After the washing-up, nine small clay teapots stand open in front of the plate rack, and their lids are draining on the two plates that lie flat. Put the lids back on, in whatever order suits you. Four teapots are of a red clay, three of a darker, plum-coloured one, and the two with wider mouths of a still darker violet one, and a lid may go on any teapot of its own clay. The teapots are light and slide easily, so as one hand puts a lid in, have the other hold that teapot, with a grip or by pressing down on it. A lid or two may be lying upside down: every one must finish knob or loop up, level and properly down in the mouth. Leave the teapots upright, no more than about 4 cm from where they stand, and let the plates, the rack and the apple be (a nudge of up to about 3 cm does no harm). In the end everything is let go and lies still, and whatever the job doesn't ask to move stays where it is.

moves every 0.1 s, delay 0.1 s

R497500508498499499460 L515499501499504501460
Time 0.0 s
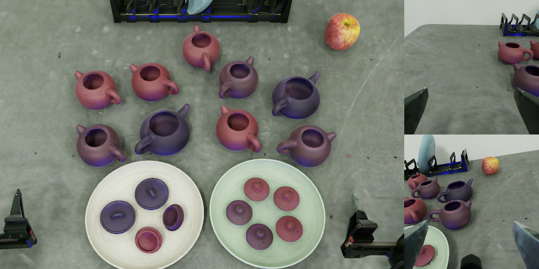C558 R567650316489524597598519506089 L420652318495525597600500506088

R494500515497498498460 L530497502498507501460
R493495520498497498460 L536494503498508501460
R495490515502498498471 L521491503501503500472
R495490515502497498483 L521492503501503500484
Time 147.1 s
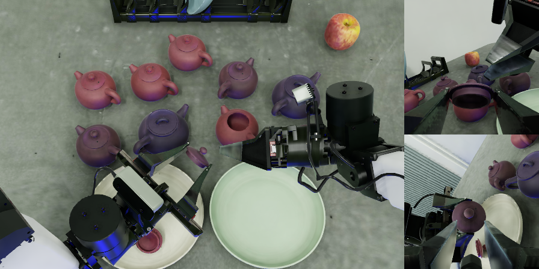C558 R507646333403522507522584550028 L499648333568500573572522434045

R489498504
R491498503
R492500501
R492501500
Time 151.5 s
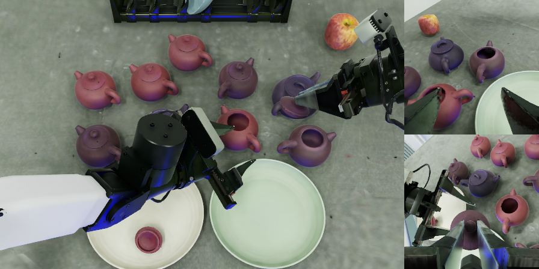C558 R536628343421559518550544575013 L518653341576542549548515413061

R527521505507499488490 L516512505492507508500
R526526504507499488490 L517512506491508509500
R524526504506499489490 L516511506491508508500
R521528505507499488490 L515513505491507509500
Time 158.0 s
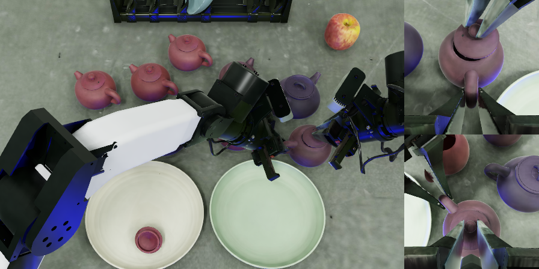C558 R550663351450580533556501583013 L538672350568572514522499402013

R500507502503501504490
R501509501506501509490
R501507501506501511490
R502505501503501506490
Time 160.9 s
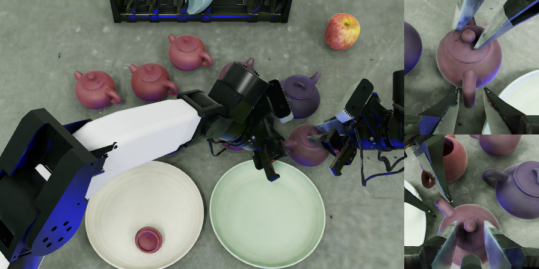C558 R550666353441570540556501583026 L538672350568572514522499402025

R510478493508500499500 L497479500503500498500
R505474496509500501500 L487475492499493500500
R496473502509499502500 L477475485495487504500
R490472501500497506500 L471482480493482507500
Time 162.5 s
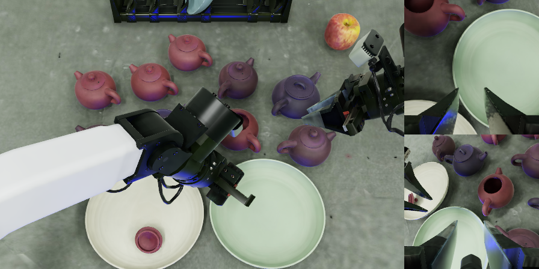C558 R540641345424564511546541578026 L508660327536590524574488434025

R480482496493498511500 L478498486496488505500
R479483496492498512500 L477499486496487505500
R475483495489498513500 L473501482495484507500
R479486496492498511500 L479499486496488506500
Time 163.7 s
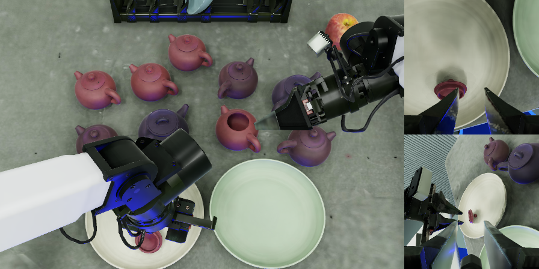C558 R520638338411541483525578557026 L485664309509599514597495475025

R489493501497500508500 L488502495499494503500
R489495501497500508500 L487502495499494504500
R491495501497500507500 L489501496500495503500
R492494502498500507500 L489501496500495503500
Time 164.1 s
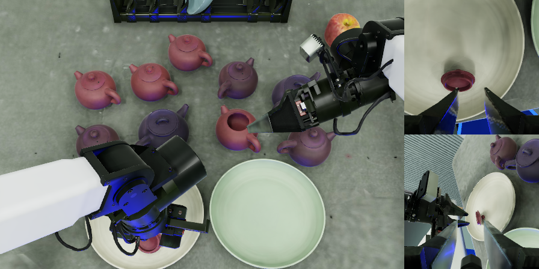C558 R518638337409537480522583552026 L482666307505599511598497482025

R491494502498500507500 L490501497500496503500
R491494502498500507500 L490501497500496503500
R492493501498500507500 L490500497500496503500
R494493502499500506500 L492499498501497502500
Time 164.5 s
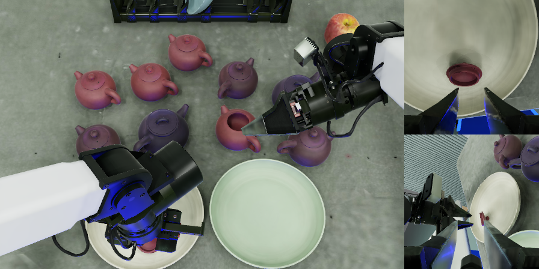C558 R516639337408533477519585548026 L480667305503600509599498487025

R496492503501501506500 L494498500
R496492503502501505500 L495497501
R497491503502501505500 L496497502
R497490503502500505500 L497497502
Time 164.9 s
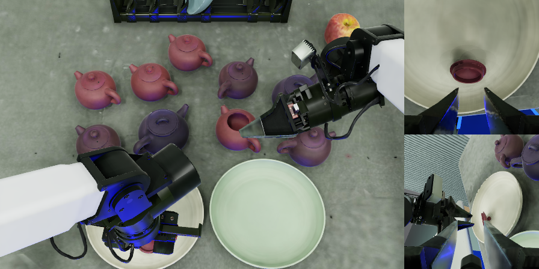C558 R515640336408532477518586547026 L479667304502600509599499489025

R497490503502500505500 L497498502
R498493502502500504500 L498499501
R499498501
hold
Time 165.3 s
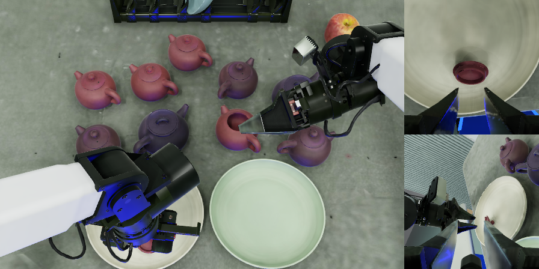C558 R515638337407529478515586548026 L478667305501599510599500489025

hold
hold
hold
L500508503500500500536
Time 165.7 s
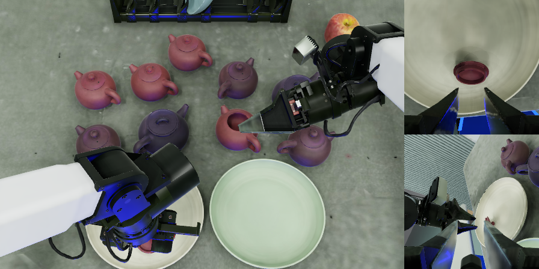C558 R514637337407528478515586549026 L478667305501599510599500489025

L500514505500501499536
L501516506500501498522
L503515505
L504512504
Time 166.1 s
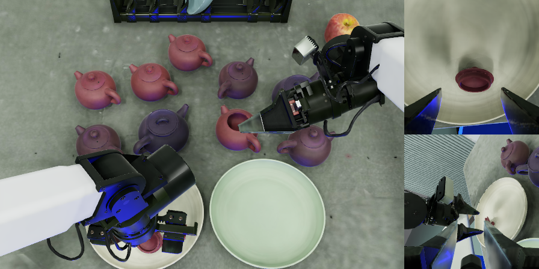C558 R514638337407528478515586549026 L478671307502599511599500489061

L504510503499502498500
L503509501
L503510500
L503510500
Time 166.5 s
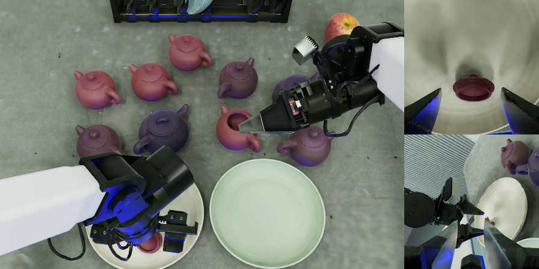C558 R514638337407528478515586549026 L478674308503599511599498489061

L503509501
L502506500
L502504499
L502502499
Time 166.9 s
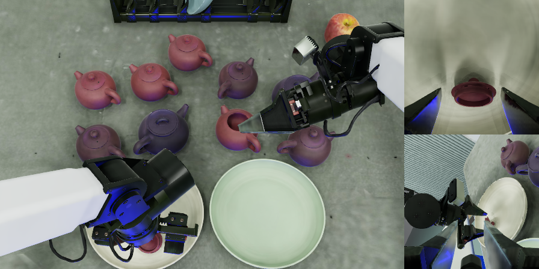C558 R514638337407528478515586549026 L478676308503599511599498488061

L502502500
L502502499
L502502499
L502502499
hold
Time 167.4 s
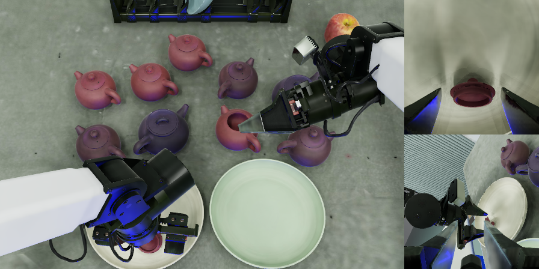C558 R514638337407528478515586549026 L478677308504599510599498488061

hold
hold
hold
L500500500500500501460
L500500500500500500460
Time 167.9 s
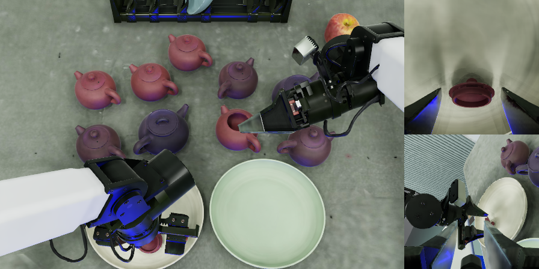C558 R514638337407528478515586549026 L479677308504599510599498488054

L500499500500500500460
L500499501500500500460
L500499501500500500460
L500499501500500500460
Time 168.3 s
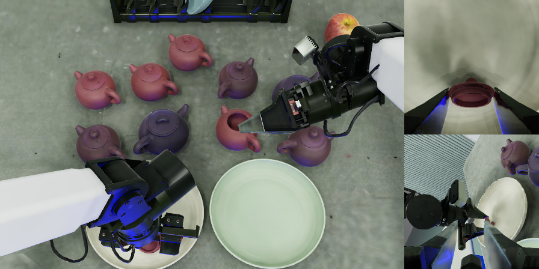C558 R514638337407528478515586549026 L479677308503599510599498487045

R498500500 L500488501508502499490
R496501499 L501477502515503497490
R495502499 L502470505520504496490
R496502498 L502471507521504495490
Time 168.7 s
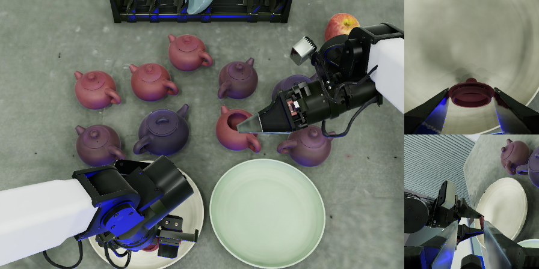C558 R514638337407528477514586549026 L479672307506598520599497484045

R497501498500501499500 L502471507521504496490
R496501498 L503470509522504496490
R496502499 L504470510522504496490
R496503499 L505469511522504495490
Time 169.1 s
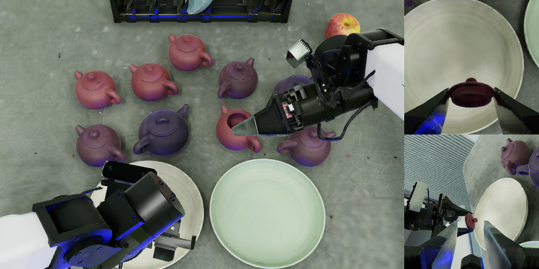C558 R512639336407529478515586549026 L480661309514589544597496476045

R497503499 L506469512522504495490
R497503498 L507469513522503495490
R497503498 L509470515522503495490
R497503499501500499500 L511470516522504495490
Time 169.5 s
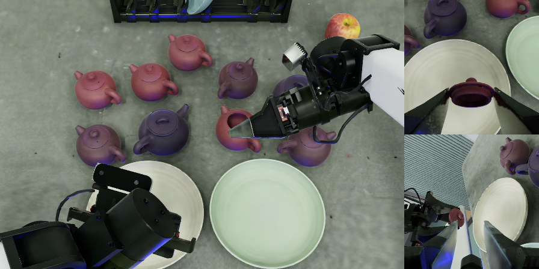C558 R511640336407529478515586549026 L482651312522574564595497470045

R497503499 L513472518522504494490
R497503499 L515474520522504494490
R497503499 L517478522522504494490
R497504499 L519481523522505494490
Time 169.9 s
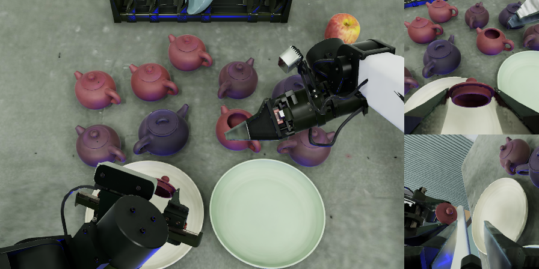C558 R509641336407529478515586549026 L487644319530554578593500464045

R497504499501501498500 L519488524522504494490
R497504499 L520492524523504493490
R499503500 L513492516516503494490
R499503500 L510493512514503494490
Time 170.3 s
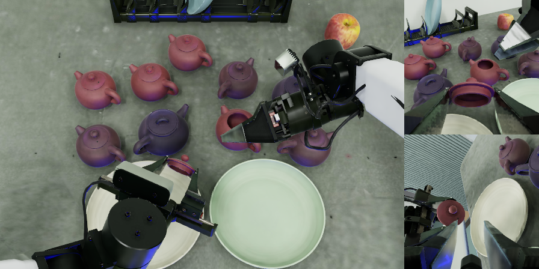C558 R508642336407529479515585550026 L493643327537532587591506459045

R499504499 L510498511514503495490
R499504499 L510504510513503496490
R500502499 L507496506510503495490
R500502500 L505496504509503495490
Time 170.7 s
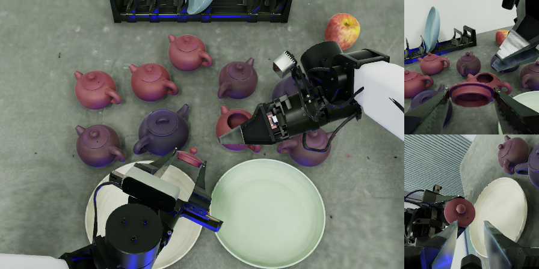C558 R508643335407529479515585550026 L496645331540518590590509458045

R499502500 L504500504508502496490
R499503500 L504502503507502497490
R500503500 L504500502507502497490
R500503499 L503501502507502497490
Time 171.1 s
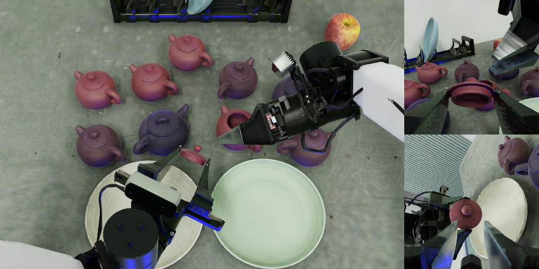C558 R507643335407529479515585550026 L498647332542510590590510457045

R500503499 L503502502507502497490
R500502500 L502500502506502497490
L501497500504502497490
L501496499502502498490
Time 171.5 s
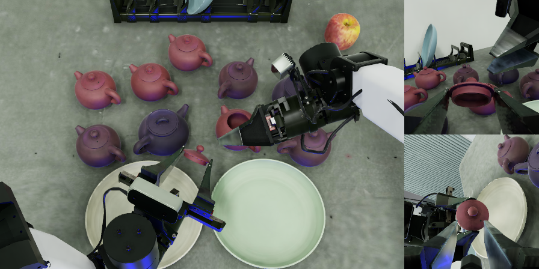C558 R507644335407529479516585550026 L499648333544503590589511456045

L501497499
L500499499
hold
hold
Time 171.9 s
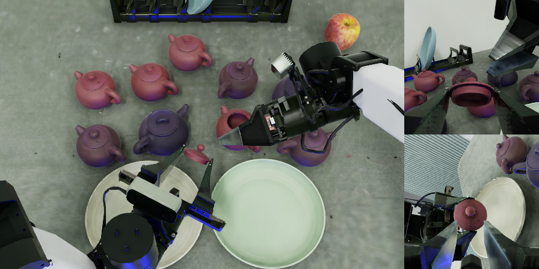C558 R507644335407530479517585550026 L499648333545502589589511455045

hold
hold
hold
R493501499501500500500
R488501499
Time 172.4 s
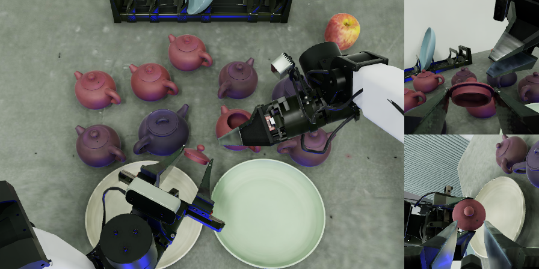C558 R507644335407531479517585550026 L499648333545502589589510455045

R486500501
R489500502
R492501501501501499500
R493502500
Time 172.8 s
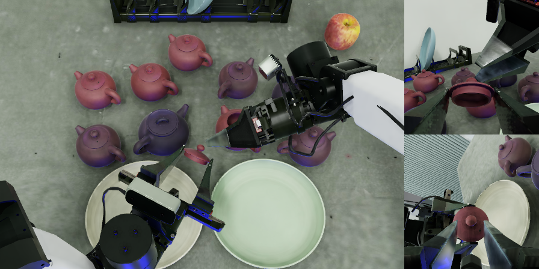C558 R503645335407531479517584551026 L499648333545502589589510455045

R493502499
R493503499
R494502499
R497501500
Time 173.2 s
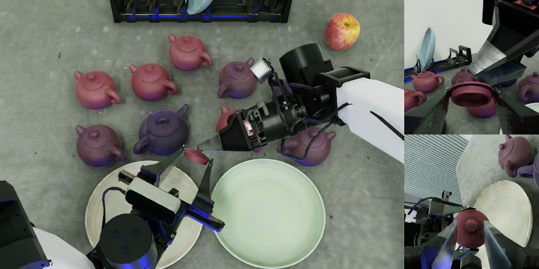C558 R500646334407532480518584551026 L499648333545502589589510455045

hold
hold
hold
R500500501500500500474
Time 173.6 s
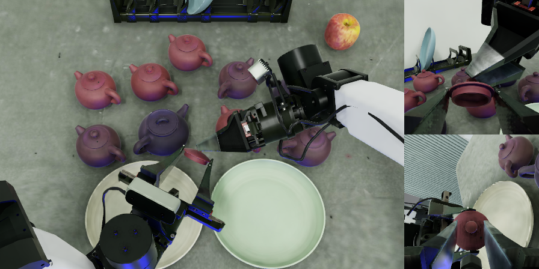C558 R499646334407532480518584551026 L499648333545502589589510455045

R500500501500500500474
R500499501500500500488
R500499500500500501489
R500499500500500501489
R500499500500500501489
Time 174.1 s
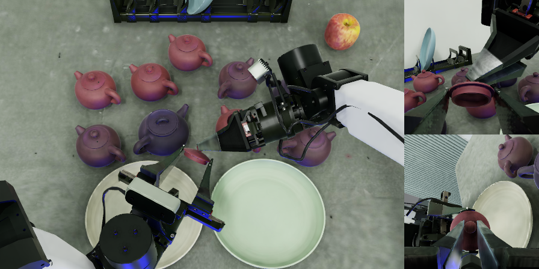C558 R499646334407532480518584551012 L499648333545502589589510455045

hold
hold
hold
hold
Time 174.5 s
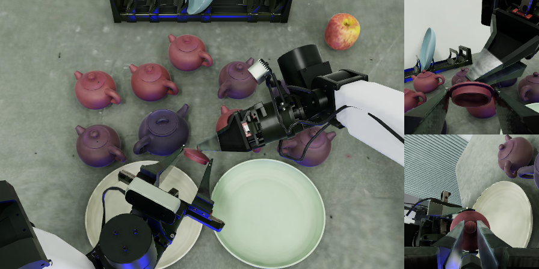C558 R499646334407532480518584551012 L499648333545502589589510455045

L500500500500500500518
L500500500500500500518
L500500500500500500515
hold
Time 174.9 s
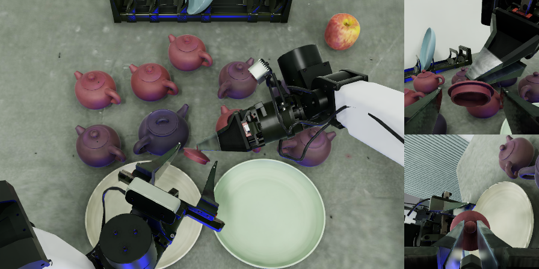C558 R499646334407531480517584551012 L499648333545502589589511455060

hold
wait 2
R503497505504500501490 L495500490
R506493511509500503490 L490500480
R511495516514495500490 L496500493496502502500
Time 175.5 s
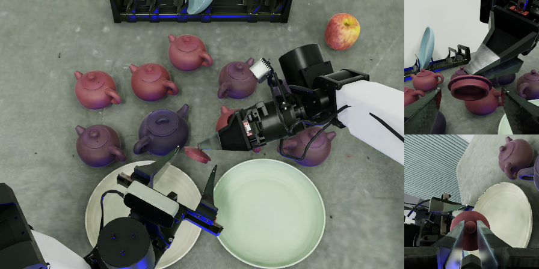C558 R500645335407531481517583553012 L498648331546502589588511454061

R514500517517491496490 L504500512492505505500
R517508514517489492490 L510507520488508508500
R518513512517488490490 L512512519487510510500
R518514512518487491490 L513514517486511510500
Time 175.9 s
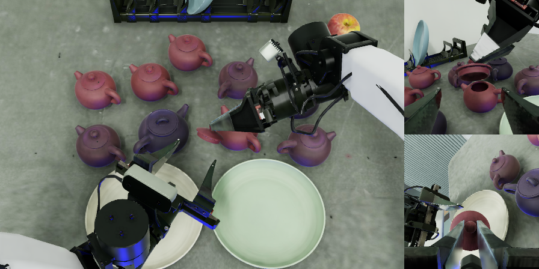C558 R505644343410539480514569571012 L499648335551513585585512448061

R518514512518487491490 L512513518486510509500
R518514512517488491490 L511513518486510508500
R518513512517488491490 L511513517487510508500
R517514513516488491490 L511513516487510509500
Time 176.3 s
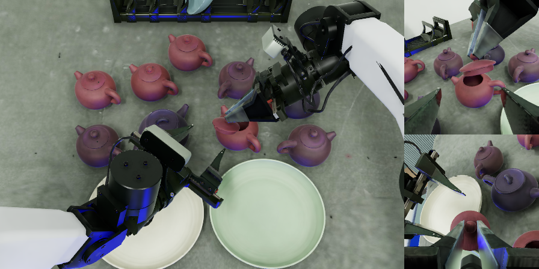C558 R511647349418553478508549587012 L503651342558531575577510437061

R517515513516488491490 L511516516487510510500
R518515513516488491490 L510516516487510510500
R518515513516488491490 L509516516487511509500
R516514512515489491490 L509515515487510509500
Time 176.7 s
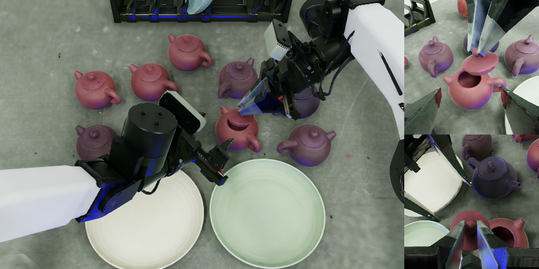C558 R517651355427566481499527596012 L507654350562548562568507427061

R514513509512490492490 L507514512489509508500
R511511507509492494490 L506512508491507507500
R508509503505495496490 L503509504495504504500
R506508502504496496490 L503507503496504503500
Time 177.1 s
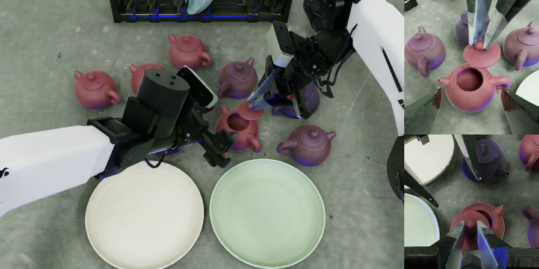C558 R522654359434574485491512599012 L510658354562560550560503420061

R506508503504496496490 L503506505496504503500
R506508504504496496490 L503506506495504503500
R506508504504496497490 L503507505495504503500
R506508504505496497490 L503507505495504503500
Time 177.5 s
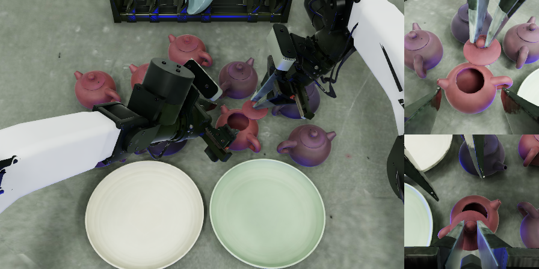C558 R523656361437577487486506599012 L511659356562565544557501418061

R506508504505496496490 L503507505496504503500
R505506502502497497490 L502505503497503502500
R503504500 L501504501
R502504498 L501503501
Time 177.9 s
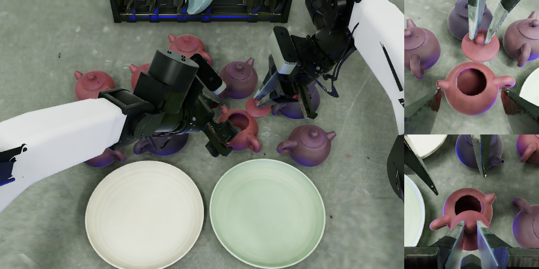C558 R525657363440579490483500598012 L512661358562568539554499416061

R501505497 L501502501
R501504497 L501502501
R501504497 L501502501
R501503498
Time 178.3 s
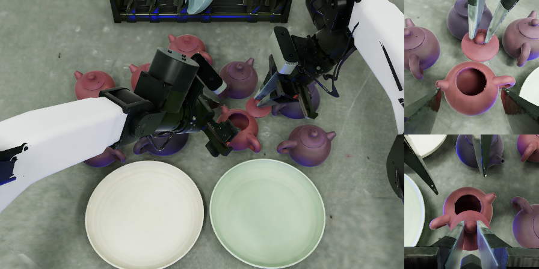C558 R525657363440579489482500598012 L512661358562568539554499416061

hold
hold
hold
L504508502500498500493
L506514503500497500493
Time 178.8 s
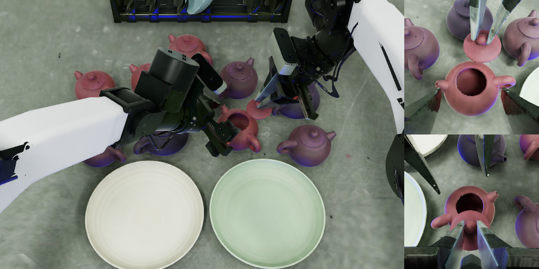C558 R525658362441580488482501598012 L512662358562568538554499416060

L507516504501496500500
L506512504501496500500
L503507503501496500500
L500507501
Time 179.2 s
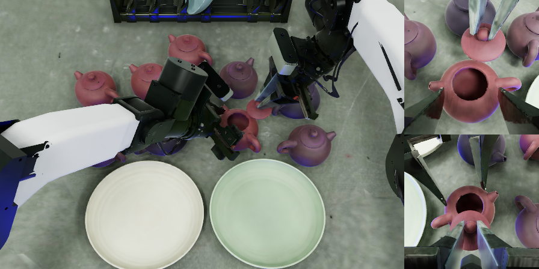C558 R525658362441580488482501598012 L515667359561569540556499417055

L499507501
L499509500
L498508499
L497508499
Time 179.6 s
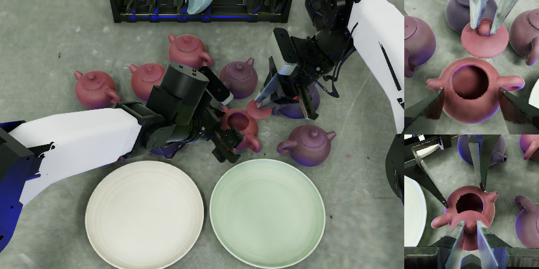C558 R525658362441580488482501598012 L515669359561568541557500418055

L495510498
L495509497
L496509497498499502500
L496509497497499502500
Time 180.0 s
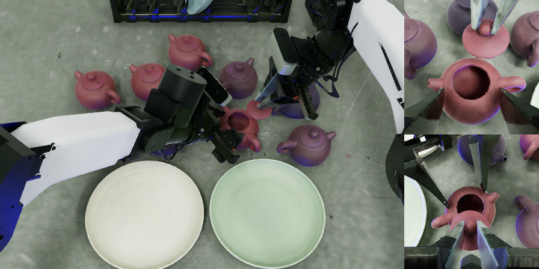C558 R525658362441580488482501598012 L515669360562566543557500418055

L495509496497499502500
L495509496497499502500
L496509496497499502500
L496508497498499502500
L496507497498499502500
L497506497
L497506497
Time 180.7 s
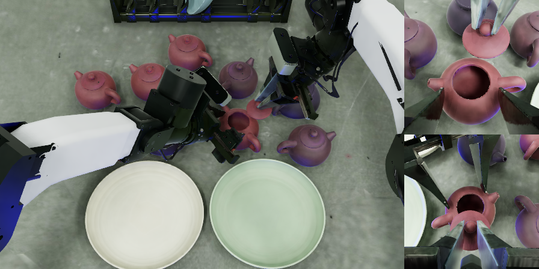C558 R525658362441580488482501598012 L515669360562566543557500418055

L497506497
L497506497
L498505497
L498505498
L498505498
L498505497
L498505498
L498505498
L498505498
L498504498
L498504498
L498505497
R491505498 L498504498
R484508497500500499490 L498505498
R481508497 L498505498
R484506499501501499490 L498504498
R490504500 L498504498
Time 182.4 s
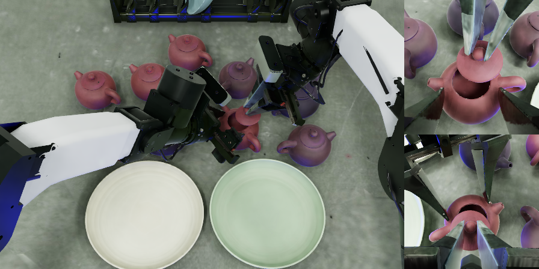C558 R520661361442580487481502598012 L515669359562566543557500418055

R494503501 L498504498
R497504501 L498505498
R498505501 L498505498
R498503502 L498504498
